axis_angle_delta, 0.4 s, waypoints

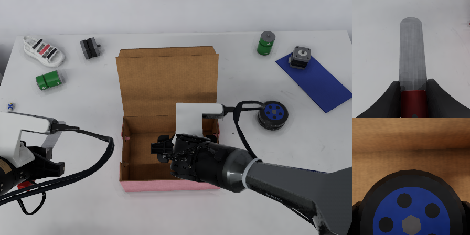R 291 -4 67, 47 3 -88, -1 -100 -4, 70. L 232 267 167, 60 -5 -80, -14 -99 -4, 20. Camera 5 1 706, 49 2 -87, 1 -100 -2

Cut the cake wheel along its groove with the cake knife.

right position: 2.2 0.0 -1.8; rotation: -0.24 -0.17 -0.96 9.1; gripper: 2.9
left rotation: 0.33 -0.94 0.00 0.8; gripper: 0.0
